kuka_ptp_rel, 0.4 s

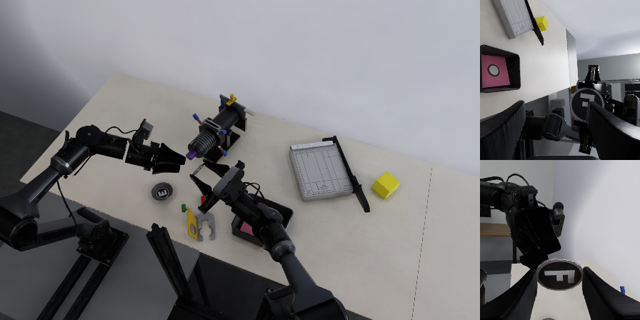R joints 44 59 -34 -54 -39 44, 171 1 369, 29 96 5, 95 -29 12, 45. L joints -6 53 -47 -69 65 6, 178 76 355, 29 -89 -36, -11 -40 91, 62. Camera -275 -278 1154, 54 21 -82, 36 -93 0

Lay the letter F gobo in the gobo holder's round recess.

R: PTP_REL {A1 12.39, A2 1.07, A3 2.35, A4 19.64, A5 20.66, A6 10.79}
R: GRIP(0.0)
L: PTP_REL {A1 -7.52, A2 7.62, A3 0.60, A4 30.51, A5 -3.54, A6 -27.22}
L: GRIP(62.1)
